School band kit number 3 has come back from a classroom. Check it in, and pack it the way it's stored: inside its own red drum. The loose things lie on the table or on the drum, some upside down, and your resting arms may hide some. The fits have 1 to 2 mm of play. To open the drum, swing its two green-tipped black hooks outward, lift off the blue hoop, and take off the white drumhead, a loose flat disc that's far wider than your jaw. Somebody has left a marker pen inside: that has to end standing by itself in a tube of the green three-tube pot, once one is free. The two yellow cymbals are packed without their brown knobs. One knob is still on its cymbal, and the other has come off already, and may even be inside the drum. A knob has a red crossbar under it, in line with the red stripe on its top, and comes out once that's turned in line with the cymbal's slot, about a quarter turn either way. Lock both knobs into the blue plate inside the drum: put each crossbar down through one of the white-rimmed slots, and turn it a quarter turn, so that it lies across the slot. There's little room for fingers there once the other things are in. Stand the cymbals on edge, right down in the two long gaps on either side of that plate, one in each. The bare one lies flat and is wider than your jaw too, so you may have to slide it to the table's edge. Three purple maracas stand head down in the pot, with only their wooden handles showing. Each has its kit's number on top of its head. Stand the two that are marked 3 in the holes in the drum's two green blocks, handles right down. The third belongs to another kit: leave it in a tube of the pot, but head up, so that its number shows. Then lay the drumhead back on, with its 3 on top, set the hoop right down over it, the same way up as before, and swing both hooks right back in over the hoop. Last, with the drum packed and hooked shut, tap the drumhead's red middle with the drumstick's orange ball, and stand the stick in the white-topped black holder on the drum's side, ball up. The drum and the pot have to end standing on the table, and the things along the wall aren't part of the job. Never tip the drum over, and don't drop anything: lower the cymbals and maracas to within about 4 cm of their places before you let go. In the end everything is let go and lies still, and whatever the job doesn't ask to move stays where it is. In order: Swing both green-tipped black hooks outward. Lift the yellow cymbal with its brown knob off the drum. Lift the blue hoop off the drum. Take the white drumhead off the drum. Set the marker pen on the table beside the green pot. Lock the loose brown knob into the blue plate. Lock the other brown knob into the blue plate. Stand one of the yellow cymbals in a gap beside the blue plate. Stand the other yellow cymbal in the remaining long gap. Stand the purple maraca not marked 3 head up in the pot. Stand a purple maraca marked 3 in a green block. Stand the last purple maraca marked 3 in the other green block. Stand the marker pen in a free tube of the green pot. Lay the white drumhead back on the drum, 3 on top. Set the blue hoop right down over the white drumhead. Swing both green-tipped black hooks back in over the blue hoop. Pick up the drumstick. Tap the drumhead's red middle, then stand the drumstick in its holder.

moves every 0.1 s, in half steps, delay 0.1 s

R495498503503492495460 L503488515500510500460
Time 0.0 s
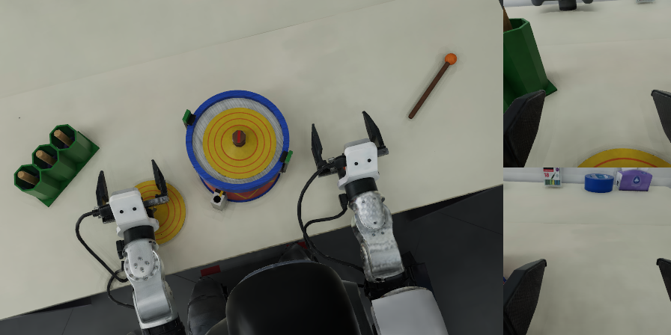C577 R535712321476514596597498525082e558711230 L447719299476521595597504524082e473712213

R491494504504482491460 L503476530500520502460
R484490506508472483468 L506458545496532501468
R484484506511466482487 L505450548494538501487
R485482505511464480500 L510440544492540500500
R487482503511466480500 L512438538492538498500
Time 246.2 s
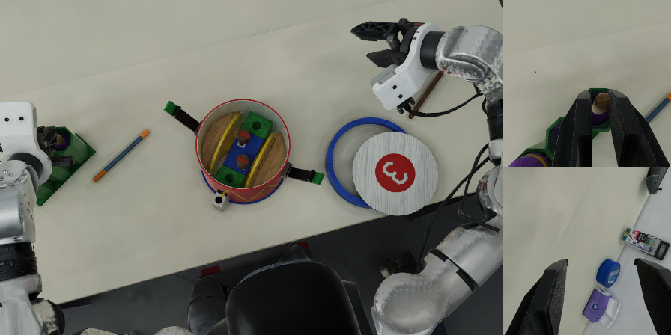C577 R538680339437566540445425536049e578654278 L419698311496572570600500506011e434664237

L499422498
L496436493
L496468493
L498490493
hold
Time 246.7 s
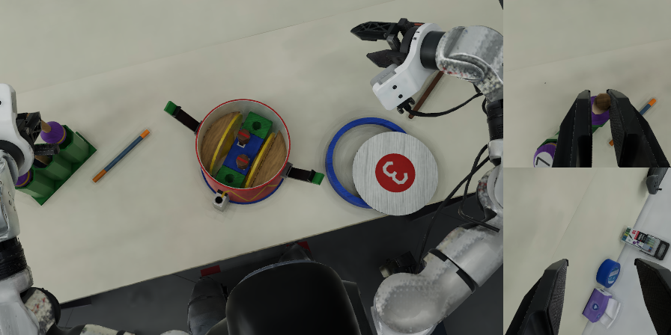C577 R538680339437566540445425536049e578654278 L419684311496571570600500506011e435658239

hold
hold
hold
R484504498496500509506 L523486514506504493490
R466508494491498519506 L545474525512506484490
R449510490487498528500 L566464534518510476490
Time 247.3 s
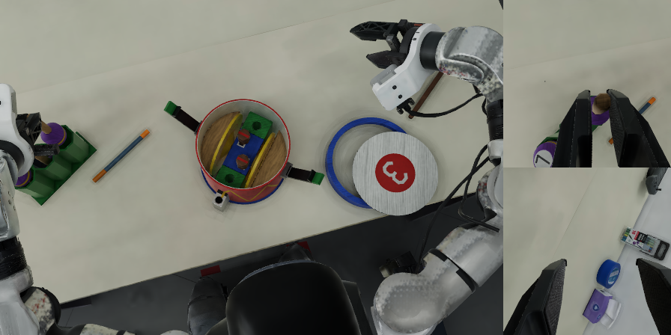C577 R537681338435565540446424537053e578655279 L420683312497571570600498506012e435658239

R439508489484496531500 L575458539521512472490
R449504492488498526500 L562466531518512476490
R446504487485498527500 L565468530521514474490
R441504482484498533500 L567468528524514469490
R429506477479496538500 L575468528527518465490
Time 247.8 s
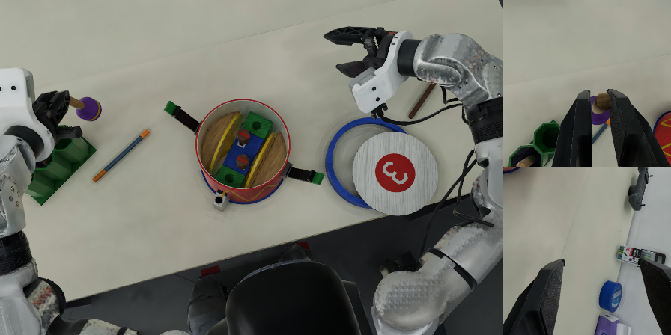C577 R526684336423555532461420545054e577658280 L432677318514561578598480498012e435659241

R426504474478496540500 L576468526527520463490
R427498470476496540500 L567470520529520464490
R430498467476496540500 L567474514530522462490
R430494465477496538500 L560476506530522462490e500550500
R433494463477496538500 L561476504530524462490e503556503
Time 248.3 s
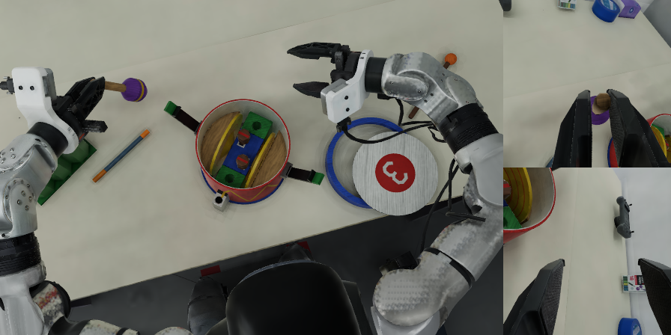C577 R512686329410536522483421559054e576663281 L445676322538541583589458481012e435665241

R431492461475496537500 L552472498530522462490
R432492459473498537500 L541472493529520466490
R436492460475498535500 L540478487525522465490
R442492466478498530500e489534503 L539482485522522468490
R453494472484498523500e489532503 L530484485519518474490e510538500
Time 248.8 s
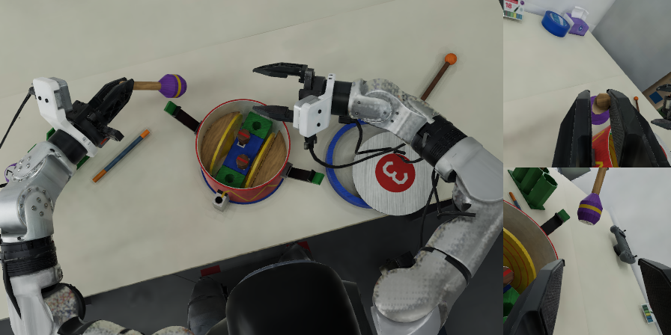C577 R498686321403516516501432573054e574668282 L455676321558515580570441460012e435675240

R461486480489500520500 L528486484516516475490e510538500
R467486484492500517500 L525488483513514479490
R471490485493498513500 L519490482511512482490
R478492489493498511500 L518490486510510484490
R485492492496498507500 L513490489509508488490
